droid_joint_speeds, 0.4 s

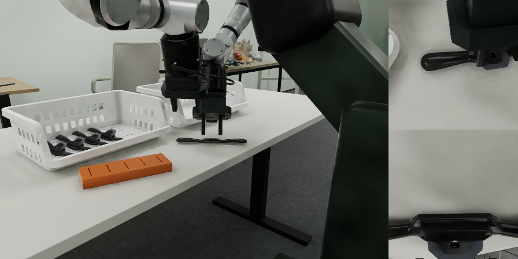R joints -73 -35 105 -83 -108 29 5, 157 -7 42, -38 44 -81, -76 -65 0, 37. L joints -21 50 -58 -134 16 70 72, 164 90 128, 20 -32 -93, -84 -54 0, 52. Camera -387 640 307, 66 -69 -30, -73 -69 0

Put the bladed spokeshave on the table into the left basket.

[-0.07, -0.59, -0.14, -0.64, 0.23, 0.15, 0.18, 0.58, 0.00, 0.00, 0.00, 0.00, 0.00, 0.00, 0.00, 0.41]
